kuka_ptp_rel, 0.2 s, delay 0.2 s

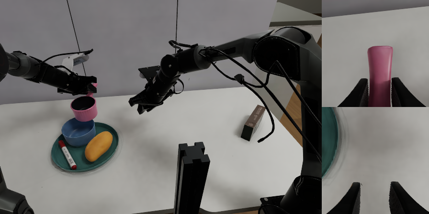R joints 40 114 -81 7 31 6, 369 25 126, 31 39 -87, 50 -84 -20, 26. L joints 5 118 -78 -60 37 59, 498 213 137, 51 -51 -69, -33 -86 39, 20. Camera -194 54 563, 79 -12 -61, -15 -99 0

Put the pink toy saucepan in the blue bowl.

R: GRIP(26.4)
L: PTP_REL {A1 1.45, A2 0.04, A3 0.14, A4 0.77, A5 4.06, A6 3.65}
L: GRIP(0.3)
